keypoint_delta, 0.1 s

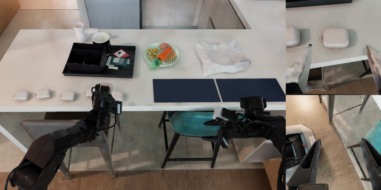R 236 658 352, -74 62 28, 36 1 93, 59. L -123 671 513, 12 42 90, 99 1 -14, 76. Camera 749, 1 79 62, 100 -1 0

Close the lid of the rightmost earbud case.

R500500500498500496501500504 L499486493504500499495500500
